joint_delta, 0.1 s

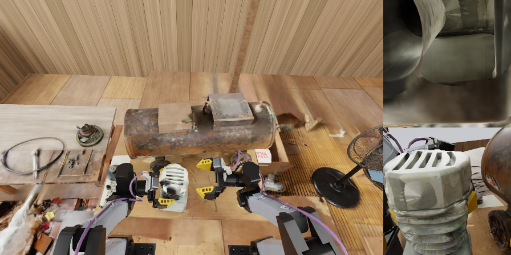R joints 16 81 25 59 -73 8, 231 -19 210, 2 100 1, 100 -2 -9, 93. L joints 0 71 18 29 86 29, 208 86 168, 7 -100 -3, -99 -6 -10, 93. Camera -60 21 862, 63 -1 -77, 2 -100 2

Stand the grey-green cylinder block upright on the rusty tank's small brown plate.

R541559506568499480500 L499522496448470505500
